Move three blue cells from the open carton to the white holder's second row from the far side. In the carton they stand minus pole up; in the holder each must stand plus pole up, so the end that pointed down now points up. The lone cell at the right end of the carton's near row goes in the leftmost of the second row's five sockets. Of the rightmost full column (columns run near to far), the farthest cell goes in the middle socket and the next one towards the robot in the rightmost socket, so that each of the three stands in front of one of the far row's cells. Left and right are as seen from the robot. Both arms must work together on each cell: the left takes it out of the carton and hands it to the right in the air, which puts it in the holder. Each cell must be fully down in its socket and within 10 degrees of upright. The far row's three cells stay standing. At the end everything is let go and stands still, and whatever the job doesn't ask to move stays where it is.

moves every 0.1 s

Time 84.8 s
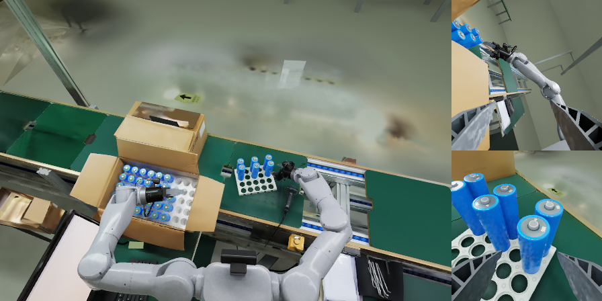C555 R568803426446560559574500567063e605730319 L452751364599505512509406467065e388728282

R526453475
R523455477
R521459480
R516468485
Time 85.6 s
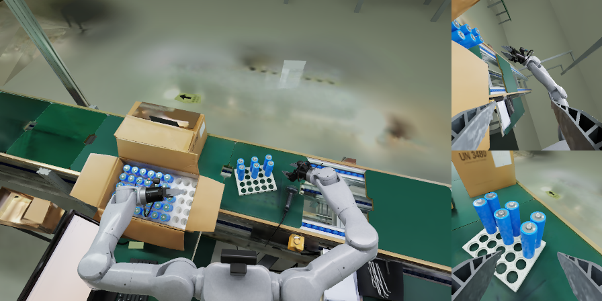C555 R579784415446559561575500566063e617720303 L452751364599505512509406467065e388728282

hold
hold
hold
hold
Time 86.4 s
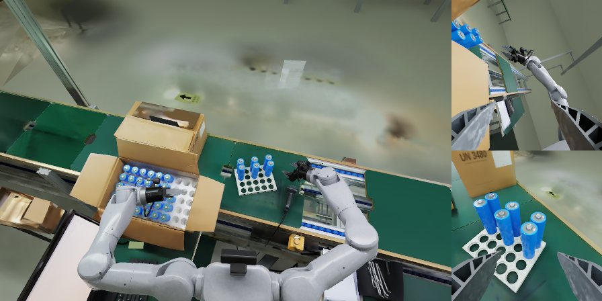C555 R579783415446559561575500566063e617720303 L452751364599505512509406467065e388728282

hold
hold
hold
hold
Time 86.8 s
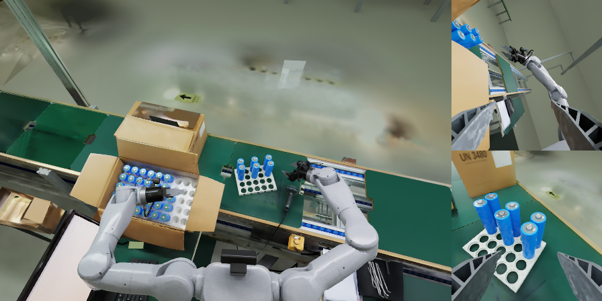C555 R579783415446559561575500566063e617720303 L452751364599505512509406467065e388728282

done
